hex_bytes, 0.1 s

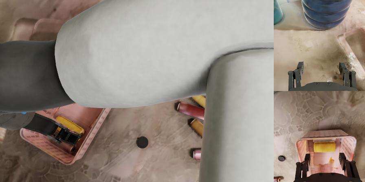R -261 626 95, 1 100 -1, -85 1 52, 60. L -587 452 197, 45 60 67, 84 -1 -55, 72. Camera 692, -19 95 23, 98 20 0

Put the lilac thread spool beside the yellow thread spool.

7CC78577E8067FC7CF2E5800800800800800800000
